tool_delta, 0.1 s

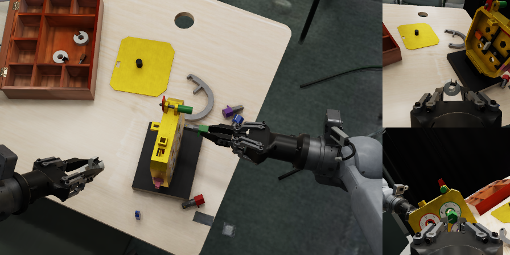R 29 881 361, -98 0 22, 19 50 85, 19. L -193 930 308, 55 69 47, 78 -21 -59, 33. Camera 1015, 0 92 39, 100 0 0

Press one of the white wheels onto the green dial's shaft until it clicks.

R500500500500500500481 L505507503498508515467
